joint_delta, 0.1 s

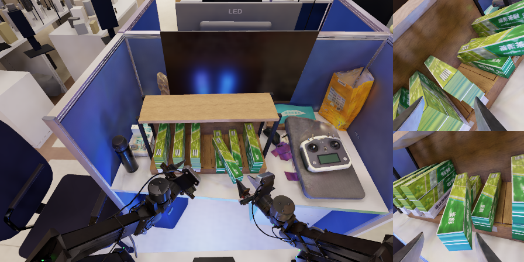R joints 35 64 6 52 8 19, 277 -129 150, 87 47 -13, 41 -86 -31, 58. L joints -39 68 25 35 -13 41, 312 83 194, 86 -48 -17, -47 -62 -63, 58. Camera -84 36 849, 66 1 -75, -1 -100 -3

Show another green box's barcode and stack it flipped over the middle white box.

R550524491512589438501 L500500500500500500501
